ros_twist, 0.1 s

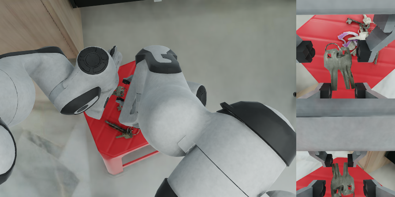R 459 91 122, 32 70 -64, 91 -42 -1, 48. L 471 138 118, 0 0 -100, -90 43 0, 28. Camera 210 48 1157, 20 -3 -98, -13 -99 0

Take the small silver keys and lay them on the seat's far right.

right_twist: {linear: {x: 0.007, y: 0.011, z: -0.009}, angular: {x: 0.00, y: 0.00, z: 0.00}}
right_gripper: {position: 0.050}
left_twist: {linear: {x: 0.000, y: 0.000, z: 0.000}, angular: {x: 0.00, y: 0.00, z: 0.00}}
left_gripper: {position: 0.021}
